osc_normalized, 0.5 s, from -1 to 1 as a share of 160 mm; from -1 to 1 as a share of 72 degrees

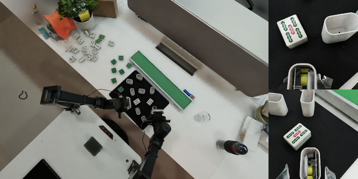R 366 -164 70, 58 57 -59, 70 -72 -1, 43. L 270 18 47, 48 -41 -78, -66 -75 0, 27. Camera 208 -118 1071, 18 16 -97, 68 -74 0

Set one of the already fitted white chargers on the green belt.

[0.000, 0.000, 0.000, 0.000, 0.000, 0.000, 0.03, 0.600, 0.329, 0.319, -0.003, -0.001, 0.044, 0.64]
